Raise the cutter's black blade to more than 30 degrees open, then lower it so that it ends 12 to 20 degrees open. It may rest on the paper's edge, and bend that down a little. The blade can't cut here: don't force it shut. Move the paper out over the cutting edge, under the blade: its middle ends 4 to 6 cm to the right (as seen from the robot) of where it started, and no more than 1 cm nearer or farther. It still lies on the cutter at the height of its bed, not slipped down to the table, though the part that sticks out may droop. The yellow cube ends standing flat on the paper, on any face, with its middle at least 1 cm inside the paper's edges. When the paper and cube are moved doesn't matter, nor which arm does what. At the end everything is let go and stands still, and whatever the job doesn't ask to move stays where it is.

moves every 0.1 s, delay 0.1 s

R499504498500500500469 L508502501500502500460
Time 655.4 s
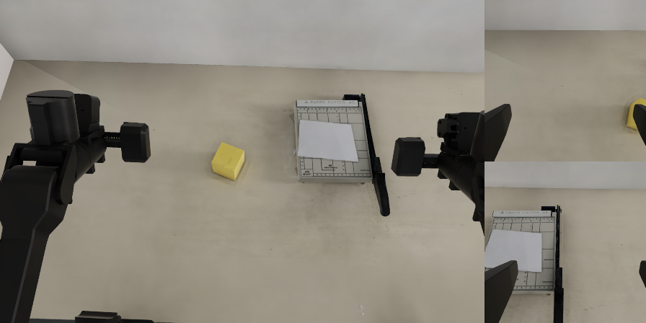C565 R584665336501568574600500498086 L438659341506567574600498494087

R499508495500500500470 L516503502500503500460
R498516490501500500484 L534506503500506500460
R496521487502499500506 L548509504500508500481
R495531482 L560513505501511500500
R494536479502499500500 L565515507501512501500
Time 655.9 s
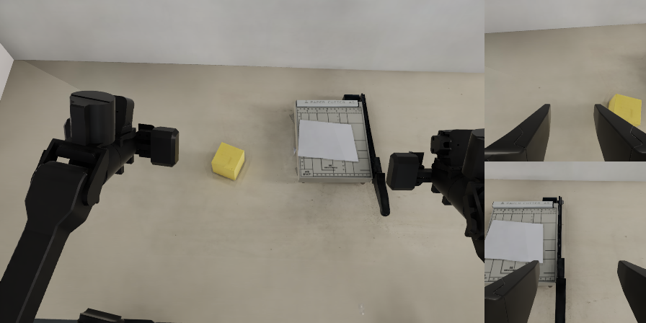C565 R583674330500567574600500499055 L457663342515567573598498481032

R494541479 L568516508500512501500
R494542480503500500500 L568516508500512500500
R494544482503500500500 L566518510500512500500
R495545483502499500500 L566519511501513500500
R495545487502499500500 L566520513501513500500
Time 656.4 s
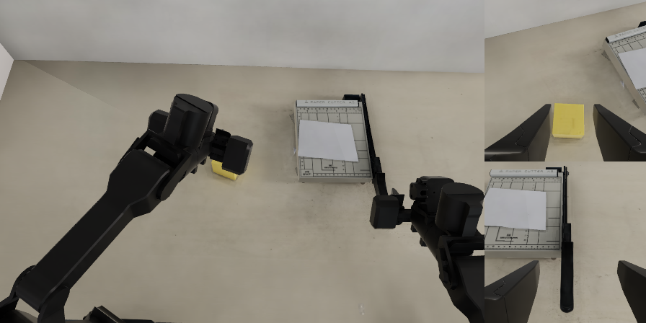C565 R580693320500564577600500500055 L487672346529567568592499462030

R496544491503499500500 L565522513501512500500
R497538497 L564525515500512500500
R498532501 L563527516500513500500
R499520504 L559531520501513500500
R499513504501500500500 L557533522501513500500
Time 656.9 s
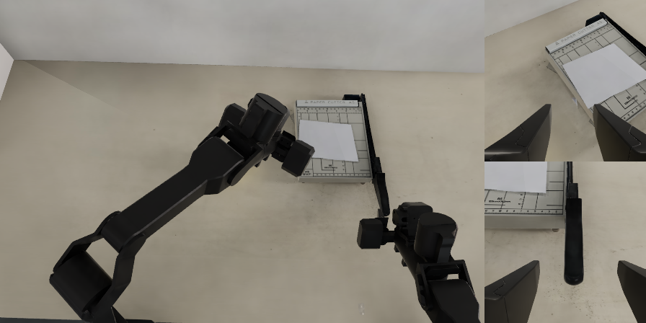C565 R578713317499562579600501501055 L523687353544567559580500441030

R500505503 L549535523500512500500
R500502501 L541534523500511500500
R500500500 L526526518501507500500
L516517513501504500500
L507507507
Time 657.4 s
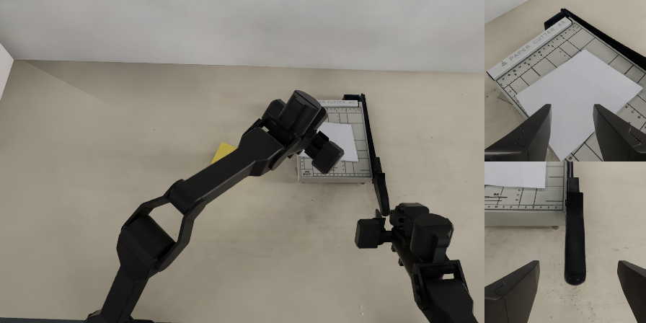C565 R579714318499561579600501501055 L540703362553568552570500429030

L502502503
hold
hold
L499499501
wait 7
R500503504 L500501501
R499506508 L501502501
R499511517500500500490 L501507502
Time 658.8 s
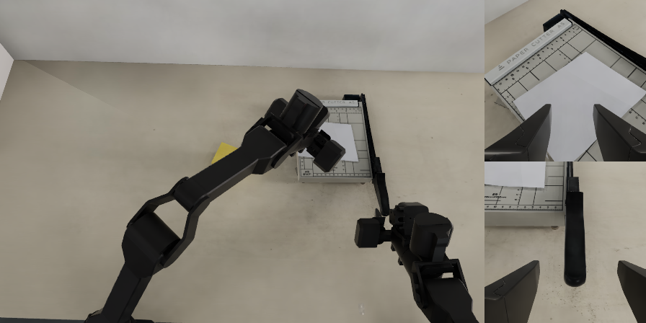C565 R579715319499561579600501501055 L541704363553567552570500429030

R499515523500500500490 L502509503
R498511520501499500487 L501514503
R499508514500500500490 L502517503
R500505506500500500487 L502518503
R500503502500500500494 L502519503
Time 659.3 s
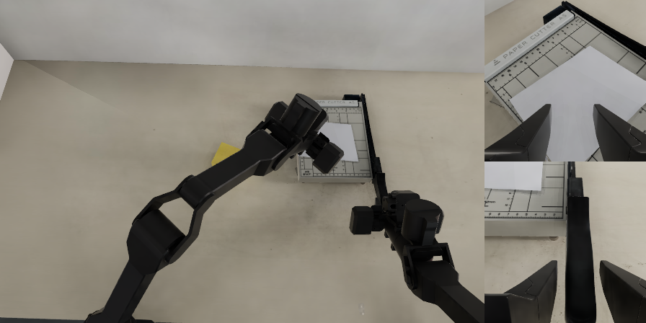C565 R578720327499561579600501501029 L541710364553567552570500429030

R499500500500500499483 L501520503
R500500500500500500490 L502519502
R500493501497500500483 L501518501
R500485502494500500484 L501516501
R500467508489500499485 L501512500
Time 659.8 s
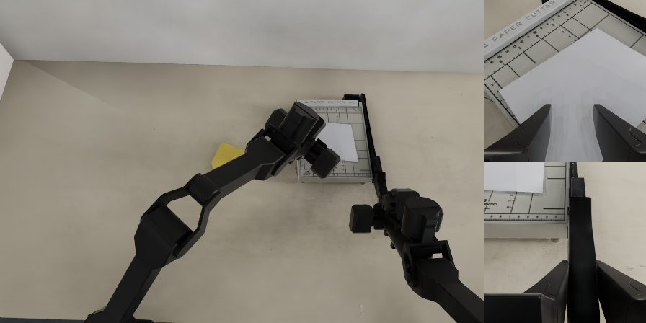C565 R578719328498563578600501501015 L541719365553567552570500429030

R500458510484500499486 L500510500
R501449515481500500486 L500509500
R501449518481500500490 L500509500
R500449523481500500490 L501508499
R499452526480500500490 L500509499
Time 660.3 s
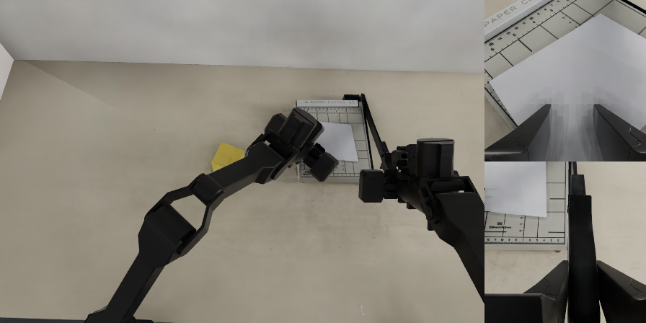C565 R578698334499584554600501501014 L541724366553567552570500429030

R500456529481500500490 L504506500
R500459530482500500490 L507505499
R500471524487500500490 L515504499
R499482518491499500490 L521504498
R499493509496499499490 L525504497
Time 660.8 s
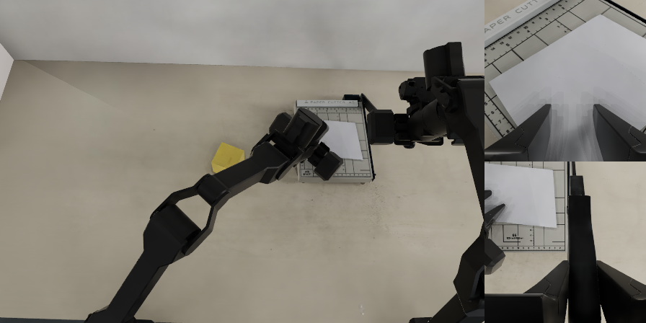C565 R578679346499596527600501500014 L546724366553566553570501429030

R499498504 L524504497
R500502502 L517505498
R499502503 L512505498
R499501502 L507504497
R499501502 L503505497
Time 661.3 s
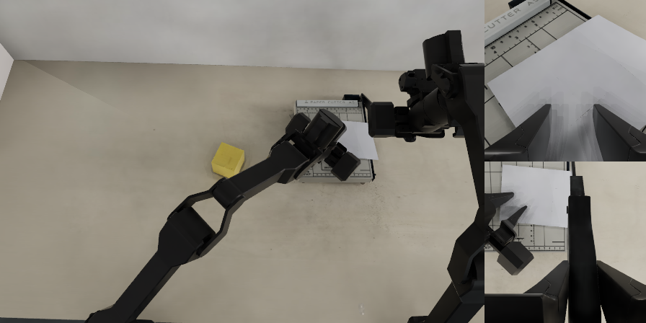C565 R578678347500597524600500500014 L554724366553566553570501429030

R499506497503499500490 L500499498
R499512492506499500490 L500490498
R499525482512499500490 L492480496
R499536476517500500490 L483473495
R500542474519500500490 L473475493
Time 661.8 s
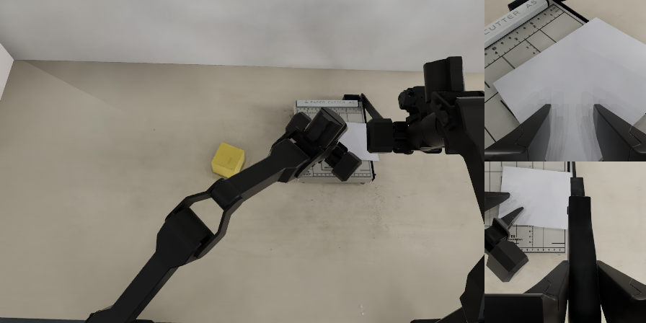C565 R578684342499593537600501500014 L553720365553568552570500428030

R500543476519500500490 L465481493
R500534483514500500490 L471490493
R500523490509500500490 L480493495
R500510497504500499490 L492497497
R500504499 L498499499
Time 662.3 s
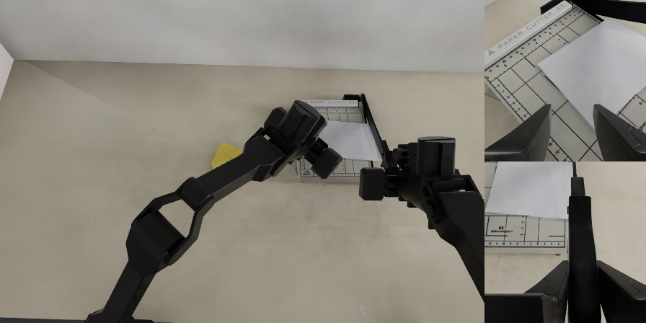C565 R578700333499581558600501500014 L540712362553567552570500429030

hold
hold
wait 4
R499500500500499500538 L496494496500498500500
R500501501500499500538 L491489492500497500500
R499501501500499500532 L478478484500494500500
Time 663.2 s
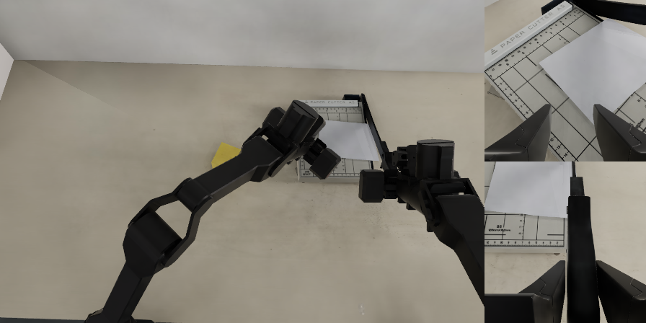C565 R578700333499581559600500501029 L539710361552567552571500429030

R499500500500500500511 L467468480500492500500
R500494499 L453465478500489500500
R501488500 L445466479500488500500
R500475501 L439470481499488500500
R500466501 L437473484499488500500
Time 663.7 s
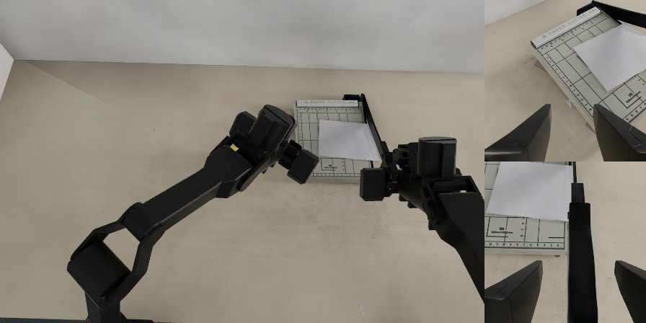C565 R578697333499581559600500501051 L519693352543567560581500442030

R479470505499491500534 L435475486500488500500
R459478509499483499534 L434478488500488500500
R443493511498477499520 L433480490500488500500
R440502512498476499500 L433482491500488500500
R439509512498476499500 L433484491500488501500
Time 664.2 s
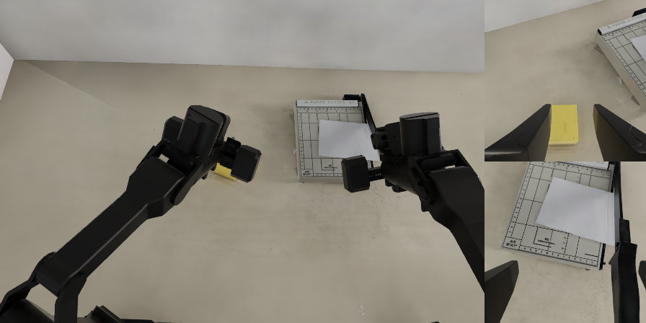C565 R562687337487582555597500524086 L486680346530567569592500460030

R438511512498476499500 L431484493500488500500
R439513512498476498500 L431486494500489500540
R440514512498476498500 L431488495499489500540
R440517512498476499500 L437490495499489500540
R441518512498477499500 L443490496500490500521
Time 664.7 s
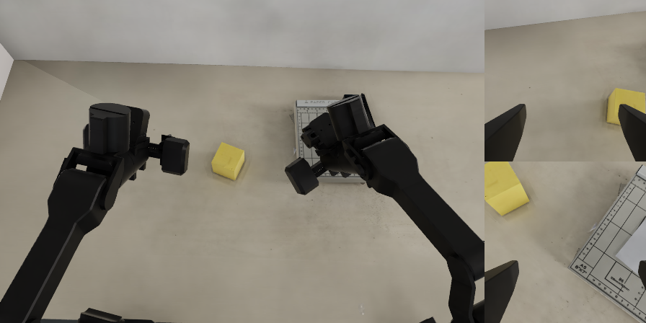C565 R531694343467585542579500562085 L451672344515567573598500480072

R441520512498476499500 L459493498500493500508
R443523512498476499500 L473496499500496500500
R449524511498478499500 L489499499
R455525510498480499500 L497499499
R470520507499486499500
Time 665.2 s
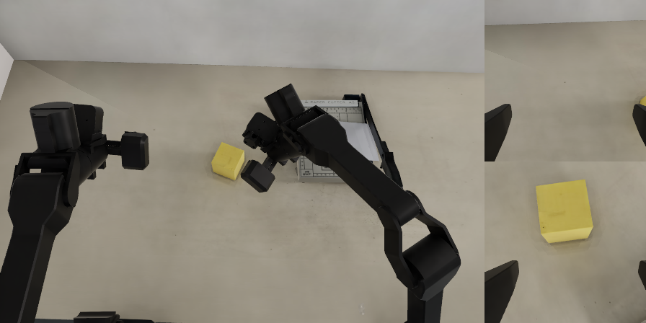C565 R501708349455587520545503589085 L436670343509567574599499489087

R482516504500491500500
R493507502500496500500
R498502501
hold
hold
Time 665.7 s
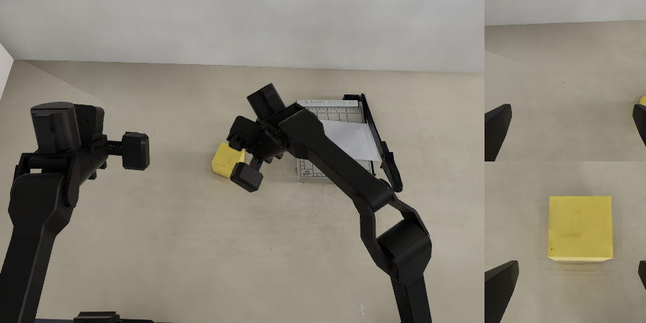C565 R497712350453587516538503592085 L436670343509567574599499489087

hold
R496502502
R493506504
R487514508
R484521510
R483525510500501500500
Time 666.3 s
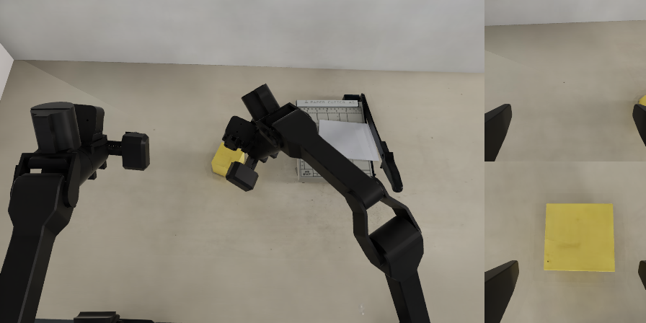C565 R494716352453587516538503593085 L436670343509567574599499489087

R483525509
R488520506
R493514504500501500500
R496505502500501500482
R499502502500501500482
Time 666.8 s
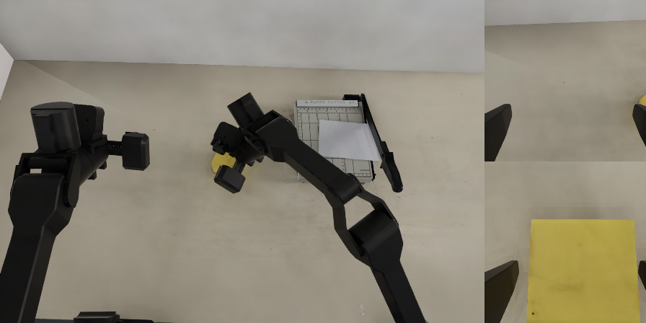C565 R488726355453587516539503592079 L436670343509567574599499489087

R499500501500500500460
R499502500500500500460
R500501501500500500460
R500501500500500500460
R500495501500500500460
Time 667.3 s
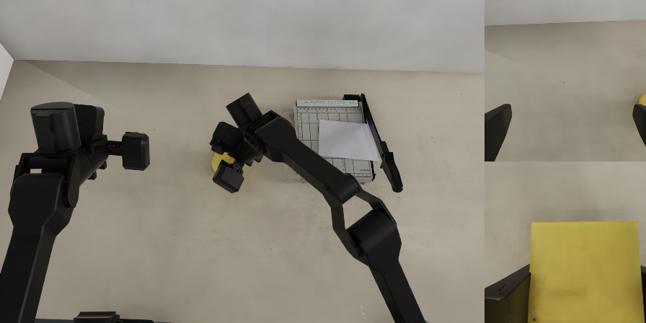C565 R487726355453587517539503592053 L436670343509567574599499489087

R500490500500500500460
R501476500
R500466500
R518463505500504500490
R536468510500508500490
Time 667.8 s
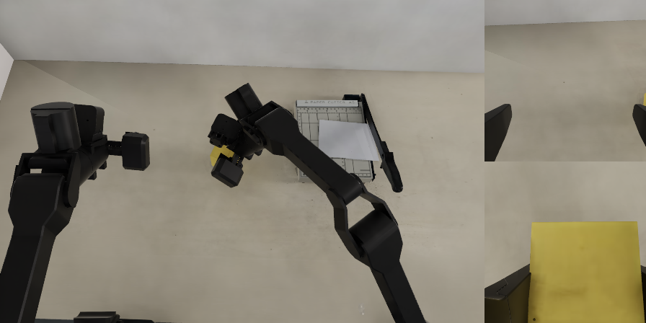C565 R487716355454587517539503592053 L436670343509567574599499489087

R553479514500511500490
R559486514500511500490
R561491515500511500490
R561493516500511500490
R561496515500511500490
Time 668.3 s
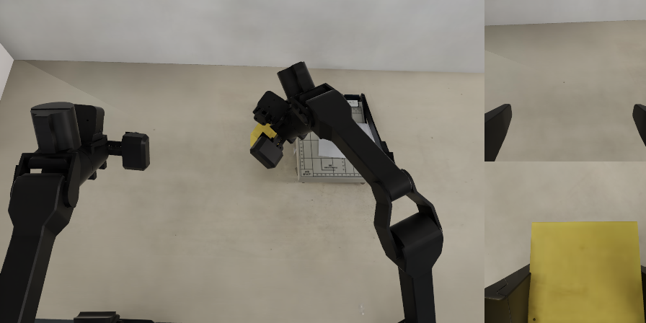C565 R517707363458587526557503582053 L436670343509567574599499489087

R562498515500511500490
R562501515500511500490
R561502515500511500490
R554506514500510500490
R549510512500509500490
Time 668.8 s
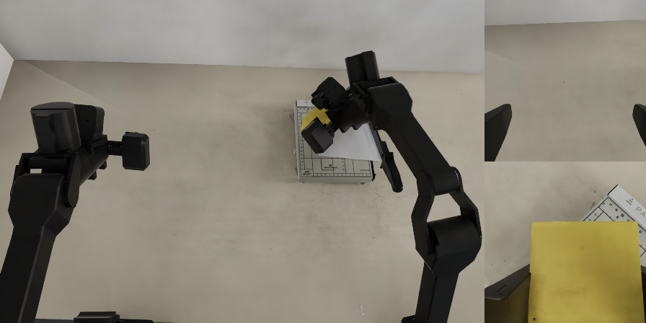C565 R544706370463587533571504570053 L436670343509567574599499489087

R532511507500506500490
R518513504500504500490
R506507502
R502503501
hold
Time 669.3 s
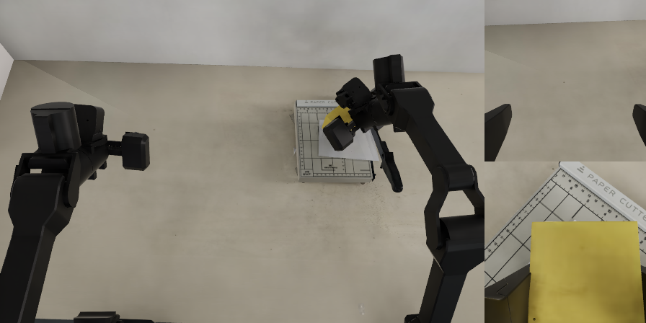C565 R556711373465587536576504565053 L436670343509567574599499489087

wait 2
R500501500
R500504500
R500509500
R500511500
R500513500
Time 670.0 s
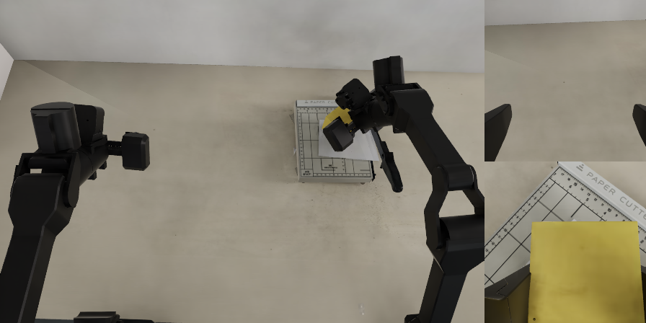C565 R556713373465587536576503565053 L436670343509567574599499489087

R500512499
R500510499
R501507500
R501503500
hold
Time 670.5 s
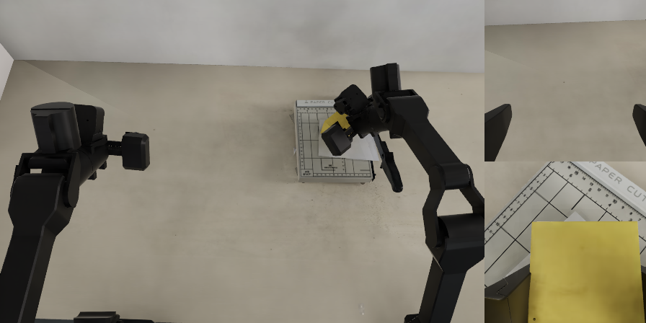C565 R556717373465587536576503565053 L436670343509567574599499489087

R500501500500500499529
R500502500500500500529
R503495497500500500527
R505489494500500500506
R510474489
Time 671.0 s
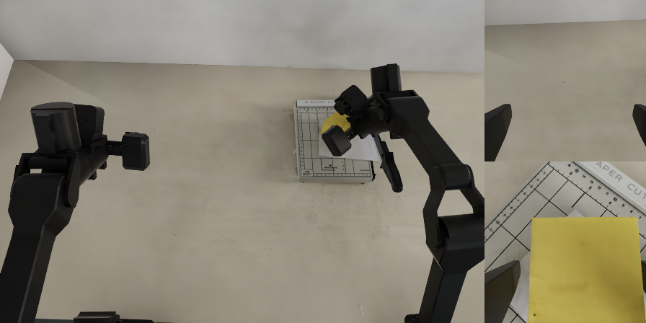C565 R556716372465587536576504565082 L436670343509567574599499489087

R514464483
R516458480
R516458481
R512470486
R508480491
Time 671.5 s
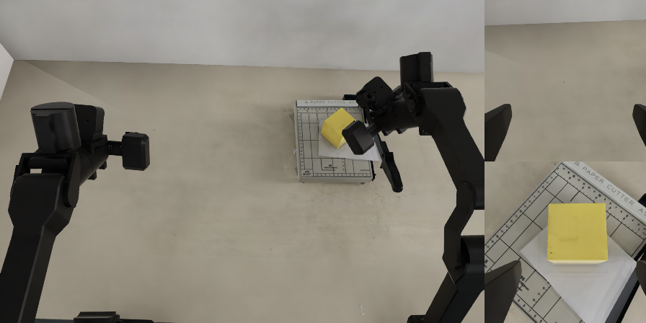C565 R564698365465586536576504564081 L436670343509567574599499489087

R503492496
R501497499
hold
hold
hold
